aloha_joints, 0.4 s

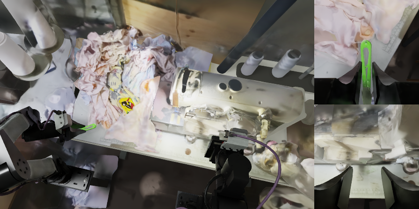R joints 1 21 26 -29 0 0, 219 -271 165, 91 2 -41, 2 -100 0, 50. L joints 41 78 29 -61 64 113, 185 252 66, 48 -78 -41, -86 -52 -2, 18. Camera 7 -95 867, 39 9 -91, 21 -98 0
[0.712, 1.358, 0.514, -1.071, 1.119, 1.965, 0.20, 0.022, 0.361, 0.449, -0.511, 0.004, 0.004, 0.58]

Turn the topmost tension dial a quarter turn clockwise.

[0.736, 1.460, 0.466, -1.059, 1.123, 2.039, 0.00, 0.020, 0.367, 0.453, -0.506, 0.007, 0.009, 0.59]
